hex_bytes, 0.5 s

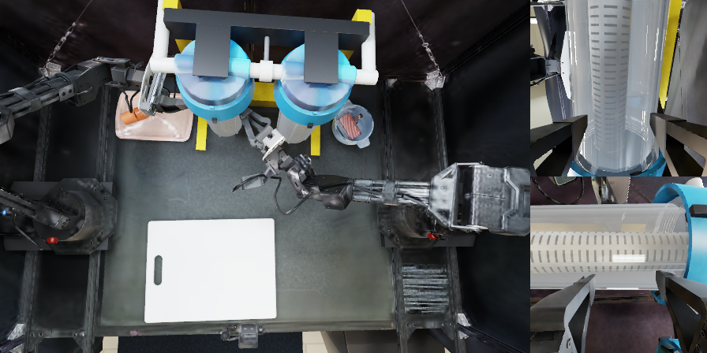R -18 611 227, -69 -5 72, -2 -100 -8, 61. L -122 613 281, 98 -5 -20, 20 2 98, 61. Camera 856, 5 99 14, 100 -5 0

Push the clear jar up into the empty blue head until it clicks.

7C46B87DA8B57C181F0018D88167B87F48707CE001
